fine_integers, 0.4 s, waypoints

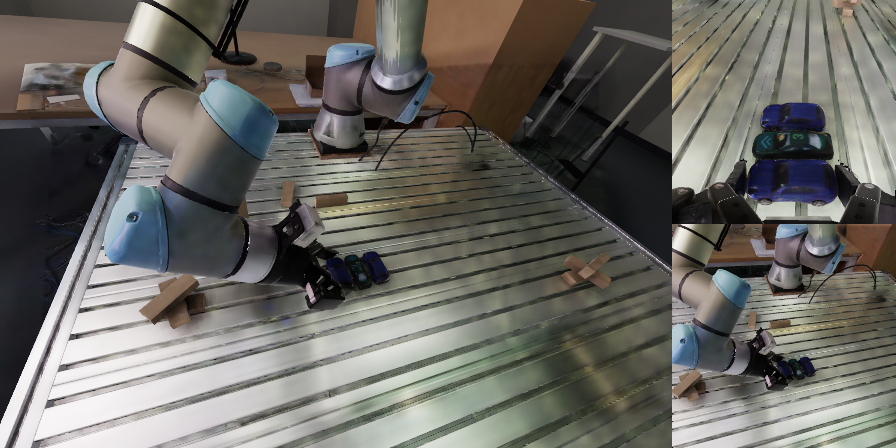R 450 -140 16, -8 76 -64, 99 10 -1, 73. Camera 688 -270 415, -64 29 -72, 29 95 12
45045,-14041,1646,-16023,-17720,-7371,7303

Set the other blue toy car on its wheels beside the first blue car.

45045,-13986,1399,-15926,-17786,-7325,8760
